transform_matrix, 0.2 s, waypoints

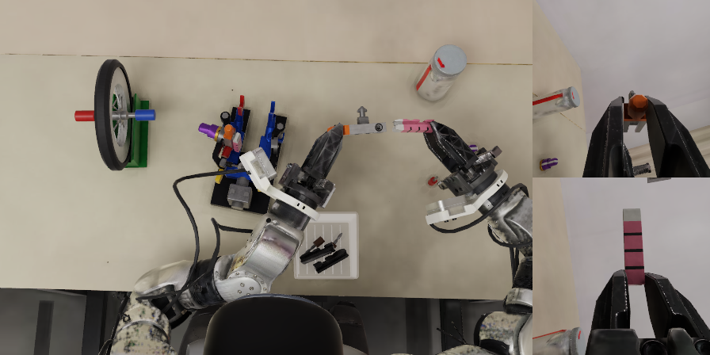R 341 -205 185, 70 70 16, -2 -21 98, 12. L 314 -66 231, 88 -46 11, -22 -20 96, 12. Camera 72 8 938, 25 1 -97, 5 -100 0
right matrix: -0.716 -0.016 0.698 0.341 0.685 -0.209 0.698 -0.205 0.134 0.978 0.161 0.185; gripper: 0.012
left matrix: 0.413 -0.222 0.883 0.314 0.868 -0.197 -0.455 -0.066 0.275 0.955 0.111 0.231; gripper: 0.012

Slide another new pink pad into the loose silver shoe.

right matrix: -0.751 -0.189 0.632 0.333 0.660 -0.185 0.728 -0.206 -0.021 0.964 0.264 0.203; gripper: 0.000
left matrix: 0.412 -0.221 0.884 0.314 0.869 -0.197 -0.454 -0.066 0.275 0.955 0.110 0.231; gripper: 0.000
